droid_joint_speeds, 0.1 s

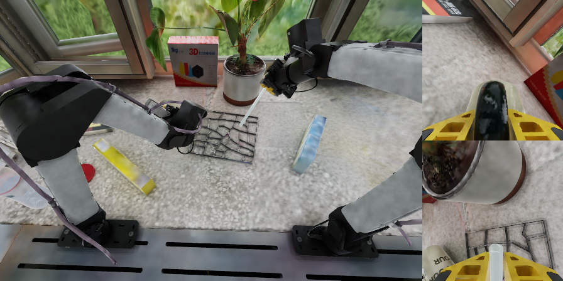R joints 16 94 74 -29 -6 48, 425 -165 183, 61 29 -74, -30 -78 -56, 9. L joints -41 108 47 15 -69 -82, 381 190 99, 80 55 -24, 57 -56 61, 21. Camera -91 -2 560, 60 3 -80, 3 -100 -1

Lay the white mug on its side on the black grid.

[0.00, 0.00, 0.00, 0.00, 0.00, 0.00, 0.98, 0.00, 0.00, 0.01, -0.04, 0.00, -0.02, 1.00]
